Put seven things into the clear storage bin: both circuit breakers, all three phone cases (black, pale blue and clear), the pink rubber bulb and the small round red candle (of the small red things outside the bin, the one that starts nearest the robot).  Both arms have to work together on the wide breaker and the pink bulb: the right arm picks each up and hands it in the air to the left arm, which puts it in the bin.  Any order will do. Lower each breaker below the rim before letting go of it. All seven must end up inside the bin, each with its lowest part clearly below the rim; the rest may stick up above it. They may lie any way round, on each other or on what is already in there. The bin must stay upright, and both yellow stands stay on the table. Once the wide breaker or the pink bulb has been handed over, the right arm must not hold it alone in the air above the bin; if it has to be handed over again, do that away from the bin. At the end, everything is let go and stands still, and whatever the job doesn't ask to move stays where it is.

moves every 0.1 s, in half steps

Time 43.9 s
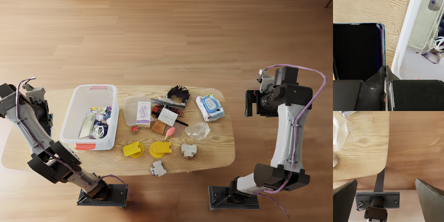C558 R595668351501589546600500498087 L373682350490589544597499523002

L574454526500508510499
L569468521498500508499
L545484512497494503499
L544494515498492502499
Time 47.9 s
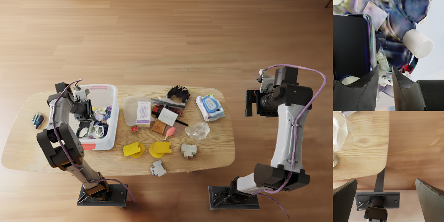C558 R595668351501589546600500498087 L404713371523590537596474504020

hold
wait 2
L500472500
L502444502500500502500
L522406513502502509536
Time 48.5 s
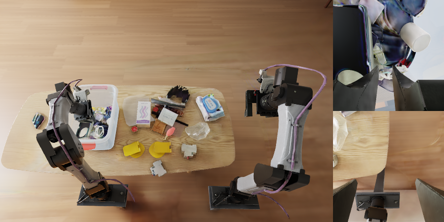C558 R595668351501589546600500498087 L405710369524591533596473505028

L538380531509504516536
L566380528508504520520
L582386526508502522500
L593396516504494519500
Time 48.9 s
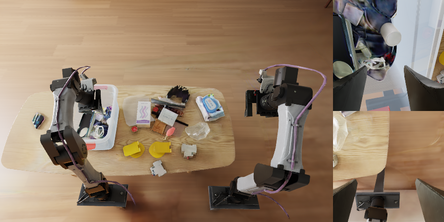C558 R595668351501589546600500498087 L417694373520592532598480497056

L596404508504488517500
L590430501503482513500
L580452497502480509500
L575466492500480508500
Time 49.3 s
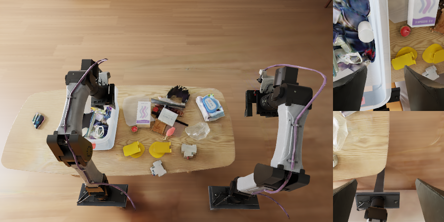C558 R595668351501589546600500498087 L433686372516594532599484498056

L573476491506482509500
L577486492508484512500
L576494490509486514500
L571508482511488517500
